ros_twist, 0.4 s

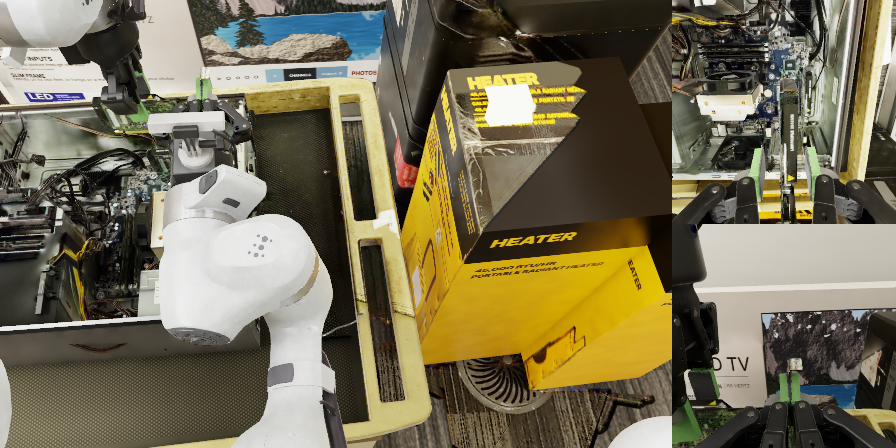R 607 157 307, 100 -3 -1, -3 -100 -1, 3. L 614 250 287, -1 -1 -100, 100 -3 -1, 39. Camera 77 39 957, 43 -5 -90, -11 -99 0

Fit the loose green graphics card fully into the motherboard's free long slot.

right_twist: {linear: {x: 0.002, y: 0.000, z: -0.002}, angular: {x: 0.00, y: 0.01, z: 0.00}}
right_gripper: {position: 0.000}
left_twist: {linear: {x: 0.000, y: 0.001, z: -0.004}, angular: {x: 0.00, y: 0.00, z: 0.00}}
left_gripper: {position: 0.039}
